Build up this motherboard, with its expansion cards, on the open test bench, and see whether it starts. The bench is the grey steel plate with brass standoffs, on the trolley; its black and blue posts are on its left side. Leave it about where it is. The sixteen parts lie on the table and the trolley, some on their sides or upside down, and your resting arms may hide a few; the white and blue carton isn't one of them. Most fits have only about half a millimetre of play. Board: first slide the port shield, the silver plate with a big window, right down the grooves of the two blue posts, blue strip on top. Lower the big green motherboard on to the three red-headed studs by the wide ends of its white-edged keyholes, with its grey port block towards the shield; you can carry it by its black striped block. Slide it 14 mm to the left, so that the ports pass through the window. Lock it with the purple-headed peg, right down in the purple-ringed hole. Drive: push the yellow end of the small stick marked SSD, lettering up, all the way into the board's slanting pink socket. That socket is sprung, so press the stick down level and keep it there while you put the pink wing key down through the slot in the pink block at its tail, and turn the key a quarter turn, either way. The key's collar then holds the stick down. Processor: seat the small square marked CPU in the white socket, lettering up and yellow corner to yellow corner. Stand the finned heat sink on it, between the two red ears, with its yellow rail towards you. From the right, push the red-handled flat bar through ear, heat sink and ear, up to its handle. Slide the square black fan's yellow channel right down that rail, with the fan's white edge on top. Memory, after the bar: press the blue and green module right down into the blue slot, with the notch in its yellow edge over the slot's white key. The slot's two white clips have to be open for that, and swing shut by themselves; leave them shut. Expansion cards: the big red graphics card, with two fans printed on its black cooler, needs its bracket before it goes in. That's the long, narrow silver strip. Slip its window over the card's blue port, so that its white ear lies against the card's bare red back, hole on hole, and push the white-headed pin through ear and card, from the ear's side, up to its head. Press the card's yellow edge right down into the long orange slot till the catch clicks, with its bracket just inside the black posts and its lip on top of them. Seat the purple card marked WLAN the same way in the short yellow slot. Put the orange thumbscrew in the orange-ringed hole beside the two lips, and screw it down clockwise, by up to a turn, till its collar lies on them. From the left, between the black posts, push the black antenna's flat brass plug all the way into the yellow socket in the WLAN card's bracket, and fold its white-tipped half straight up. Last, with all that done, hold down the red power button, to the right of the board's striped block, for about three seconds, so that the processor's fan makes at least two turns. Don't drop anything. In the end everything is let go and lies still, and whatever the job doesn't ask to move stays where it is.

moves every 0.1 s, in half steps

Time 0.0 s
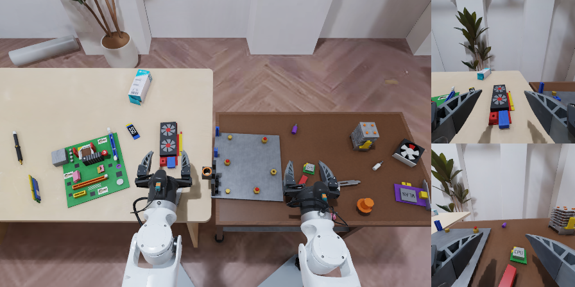C559 R567688347504513599600504495085e563660206 L466680353500513599600503500085e462659210

R502496500499498490500 L498498500501502510500
R506494502499498480500 L496494500499502520500
R508488501500496470500 L494490500500504528500
R506486502500494464500 L494486500500506532500
R508484501495494462500 L492488501496506536500
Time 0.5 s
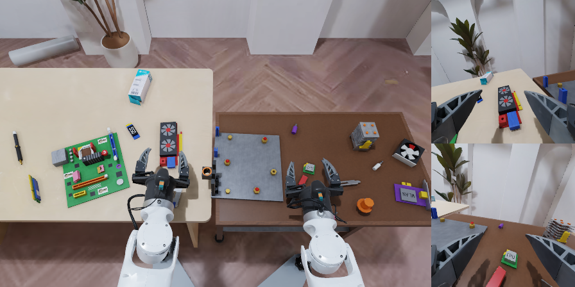C559 R569686347504514599598480499085e567660206 L464678353500514599597526496085e457659211

R508484501492494464500 L494488498492506537500
R506482502488494467500 L494486498488506533500
R506482500482492467500 L494486498484506531500
R504478502482490467500 L496482498482508531500
R506474504484490467500 L496480498482510529500
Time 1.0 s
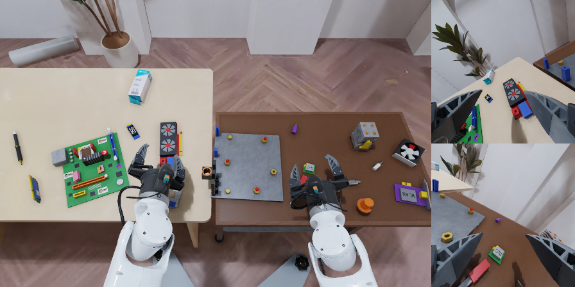C559 R571684346504528596587452510085e576659206 L462677352499529596584552485085e447658213

R504474502482490469500 L496478498482512529500
R504474502482488471500 L496480498482512529500
R504472502482486471500 L496478498482512529500
R506474502480486469500 L496478496482514529500
R504472502480484471500 L498476496482516527500
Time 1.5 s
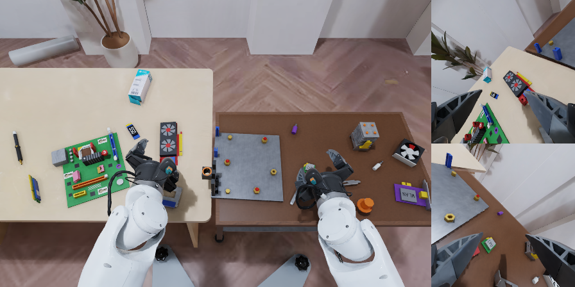C559 R572681345504545589571436529085e589657211 L460674351500545589567566467085e434654219

R504470502480484473500 L496478496480516525500
R506470500480484473500 L496476496480516525500
R504468500478482473500 L494474496480516525500e444464558
R504468500478480475500 L496474496480518523500e450460559
R506466502478480475500e552462563 L496476494477518522500
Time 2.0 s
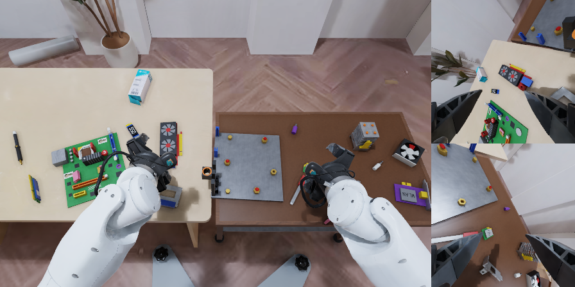C559 R573675343503565576547432556085e609647227 L459670348500565576543568441085e416643235

R508466499476480478500e542460561 L492474495477518522500
R504464500477480482500 L492472495475520520500
R508462501477480480500 L491472493475520518500e474452556
R508464499475480482500 L488474495475518518500e484458553
R512462501475482484500e520454563 L491476493473516514500
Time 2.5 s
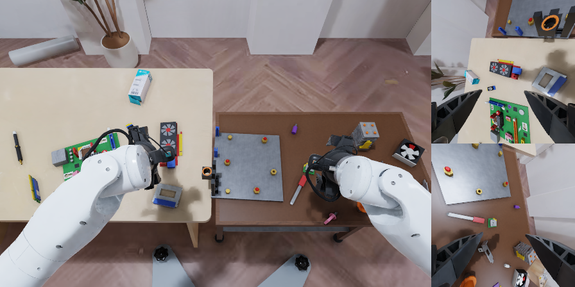C559 R574669340502582557524444579085e619634243 L457665344501582557520555419085e407629250

R512464499473480486500e512454561 L487472493473516512500
R508464499471482490500 L487470493471516510500
R510462499469484492500 L487470493468516508500
R508460497468486494500 L489470493468514506500e484410553
R518458497467486492500e526364560 L485468493468512506500
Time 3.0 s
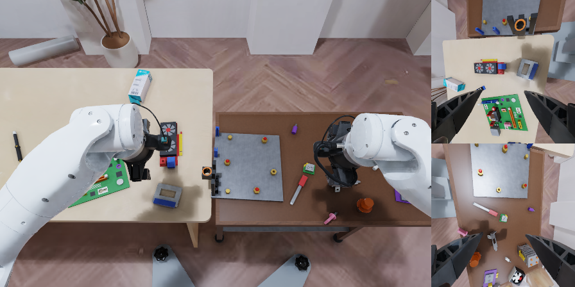C559 R574662337499596529506471595085e623617258 L456660339502596528503528404085e404613263

R522456501468490494500 L478466495470508506500
R522458501468494494500 L480464497470504504500
R518462503474498496500 L482470497474502504500
R516468505480498497500 L482472503480500503500
R510482505490500499500 L490484503490500503500
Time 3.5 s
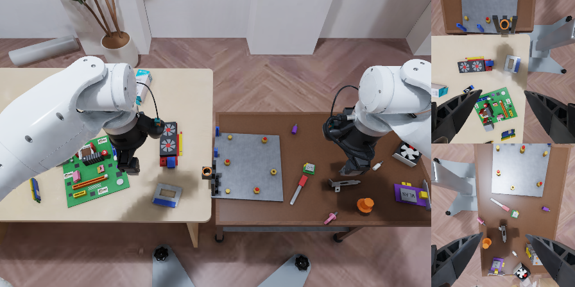C559 R577655335499600504501496600085e622593268 L453655337501600505499505400085e405592272

R507490508 L492492507
hold
hold
hold
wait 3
R494504502506492502460 L502508496498490500500
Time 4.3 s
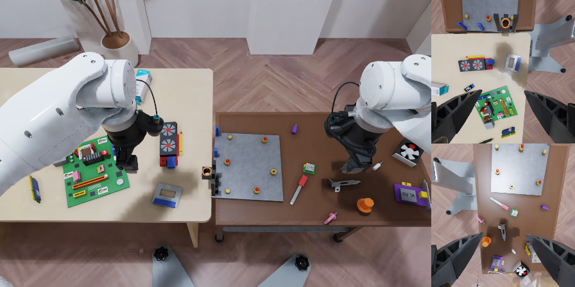C559 R577654336500600505500495600078e622591268 L453654337500600504501504400085e405591272

R488508503514486503460 L506518494498480498500
R480516499518480505460 L509530489498472498500
R478524497520478505468e520498469 L511536483496468498500e502494502
R476526496524476504480e522498464 L515538481496466500500e502492504
R478522497526476502492 L507536484498464502500
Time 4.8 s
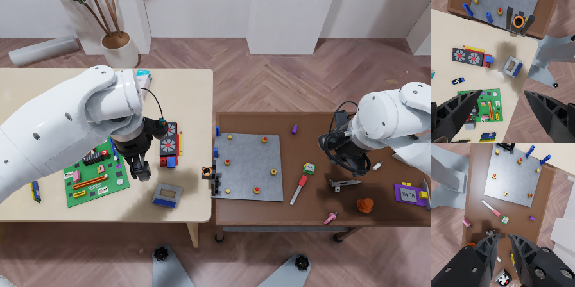C559 R572657339493596526483474595020e626592262 L456662334501600502528502404085e406589273

R486512495516486501500 L511522487498482500500
R485520491514484501500 L499520490500472504500e531386514
R478522497524478500500 L499524490500464506500
R473530490526476500500 L501534484498458504500e544422521
R471530488526476498500 L501538480496456504500e538448522
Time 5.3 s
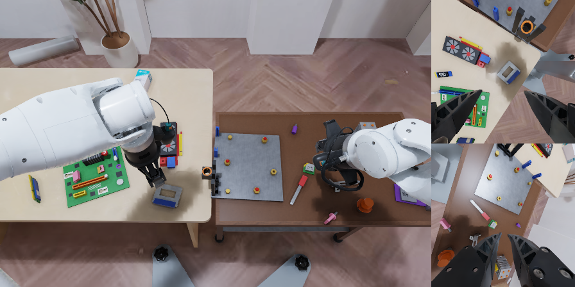C559 R566660340487588545466453582020e630595255 L459669331502600501552500414085e412571277

R473530490526478496500 L501542480496456506500e527476520
R471530490526478496500 L505542480496460504500
R471532490526478496500 L511540479496464502500
R473532490526480494500 L513542479496464500500
R473532490526480494500 L513540481496464500500e534484526
